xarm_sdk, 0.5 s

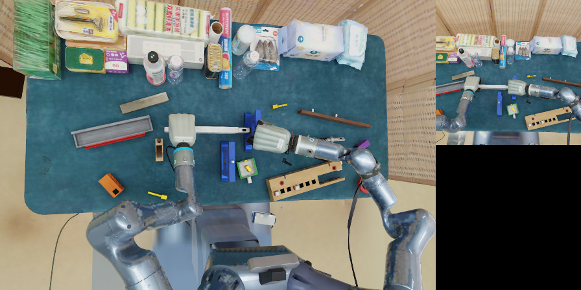R 413 -61 117, 1 1 -100, 0 100 1, 19, tips -16 98 113, -35 115 139, -40 78 98, -55 78 85, -68 79 71. L 438 175 68, 2 -23 -97, 100 -2 2, 20, tips -7 99 113, 12 116 145, 17 79 86, 33 80 75, 51 81 70. Camera 352 246 948, 4 -20 -98, -1 -98 20
right.set_servo_cartesian([413.3, -61.1, 116.6, 179.6, 0.4, 179.7])
right.set_gripper_position(157)
right.move_thumb(-16.3, 98.1, 112.6)
right.move_index(-35.2, 114.8, 138.8)
right.move_middle(-39.7, 78.3, 98.5)
right.move_ring(-54.5, 77.6, 84.6)
right.move_little(-68.3, 79.2, 70.8)
left.set_servo_cartesian([437.9, 174.7, 67.9, 178.6, 13.1, 88.4])
left.set_gripper_position(158)
left.move_thumb(-6.9, 99.1, 112.8)
left.move_index(11.7, 116.0, 145.2)
left.move_middle(16.7, 79.3, 86.4)
left.move_ring(32.8, 80.2, 75.2)
left.move_little(51.2, 80.7, 70.4)

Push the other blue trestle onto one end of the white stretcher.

right.set_servo_cartesian([412.4, -63.1, 113.4, 180.2, 0.2, 179.6])
right.set_gripper_position(0)
right.move_thumb(-16.4, 98.1, 112.7)
right.move_index(-35.2, 114.6, 138.7)
left.set_servo_cartesian([437.3, 166.1, 68.0, 178.5, 13.4, 88.2])
left.set_gripper_position(0)
left.move_thumb(-6.7, 98.9, 113.4)
left.move_index(11.7, 115.5, 145.1)
